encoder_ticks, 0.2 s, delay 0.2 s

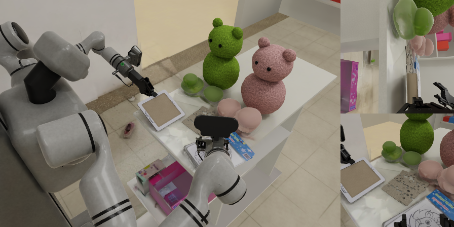R joints -9 72 -74 -106 -77 -66 135, 352 -264 96, 56 56 -61, 71 -71 0, 61. L joints -26 -100 83 64 77 83 -180, 375 59 50, 17 -93 -34, 0 -34 94, 3. Camera -70 -580 726, 45 55 -71, 77 -64 0
1947,2864,1206,839,1172,1302,3586,61,1752,905,2996,2782,2925,2989,0,3

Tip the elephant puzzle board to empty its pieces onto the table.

1947,2864,1206,839,1172,1302,3586,62,1760,904,2996,2800,2930,2982,-10,18
